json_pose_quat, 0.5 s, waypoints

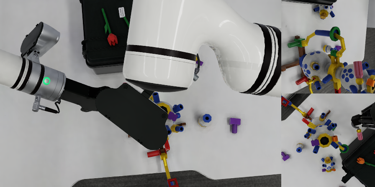R 374 -33 408, 31 -12 -94, 63 77 11, 25. L 330 67 265, -18 -77 -62, 8 -64 77, 4. Camera 160 27 977, 27 -1 -96, -5 -100 0
{"right": {"position": [0.374, -0.033, 0.408], "rotation": [0.170, 0.338, 0.926, -0.002], "gripper": 0.025}, "left": {"position": [0.330, 0.067, 0.265], "rotation": [0.427, 0.899, -0.003, -0.098], "gripper": 0.004}}

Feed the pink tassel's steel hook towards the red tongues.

{"right": {"rotation": [0.170, 0.338, 0.926, -0.001], "gripper": 0.026}, "left": {"position": [0.331, 0.033, 0.296], "rotation": [0.490, 0.843, -0.221, 0.019], "gripper": 0.000}}
